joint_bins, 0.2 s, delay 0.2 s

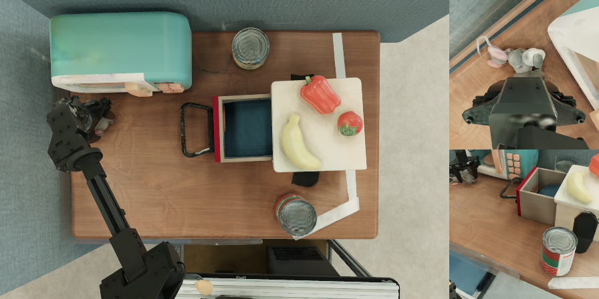R joints 35 45 -29 3 73 -23, 364 261 28, -3 -2 -100, 84 -54 -1, 42. Camera 349 14 769, -3 2 -100, 4 -100 -2

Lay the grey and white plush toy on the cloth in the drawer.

128 120 135 128 129 137 116
